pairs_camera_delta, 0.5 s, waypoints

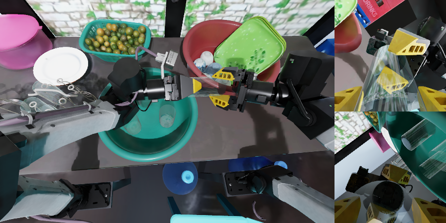R 139 -73 397, -88 -22 42, 0 88 47, 52. L 77 -72 391, 99 -9 6, 7 13 -99, 54. Camera 570, 4 -40 -92

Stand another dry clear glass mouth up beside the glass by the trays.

R: position x=+24 y=-3 z=+1 rotation rx=+0.3 ry=-0.4 rz=-0.6 grip=-12 | L: position x=-15 y=+2 z=-1 rotation rx=+0.1 ry=-0.2 rz=-0.2 grip=+23
